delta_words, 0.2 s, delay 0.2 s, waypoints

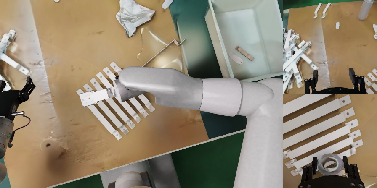R -45 763 69, -18 98 6, -33 -11 94, 56. L -342 601 69, -11 59 80, 99 0 14, 70. Camera 874, 4 100 6, 100 -4 0

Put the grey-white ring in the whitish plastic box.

R right 50 away 20 tipaway 1 cw 5 tipleft 1 close 41 L right 0 open 1
